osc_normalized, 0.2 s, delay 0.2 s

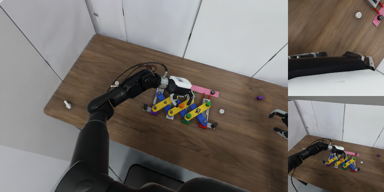R 418 -348 137, 16 31 -94, 79 53 31, 39, tips -47 129 170, -44 183 167, -39 122 101, -55 121 97, -76 122 92. L 415 22 74, -51 -32 -79, 46 -89 7, 40, tips 30 128 177, 28 184 175, 27 120 107, 46 120 106, 67 124 106. Camera 56 99 807, 42 13 -90, 31 -95 0

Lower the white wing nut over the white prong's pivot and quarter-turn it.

[0.000, 0.000, 0.000, 0.000, 0.000, 0.000, 0.06, 0.000, 0.000, 0.000, 0.000, 0.000, 0.000, 0.000, 0.000, 0.000, 0.000, 0.000, 0.000, 0.000, 0.000, 0.000, -0.083, 0.290, 0.038, 0.043, -0.085, 0.068, 0.29, 0.000, 0.000, 0.000, 0.000, 0.000, 0.000, 0.000, 0.000, 0.000, 0.000, 0.000, 0.000, 0.000, 0.000, 0.000]
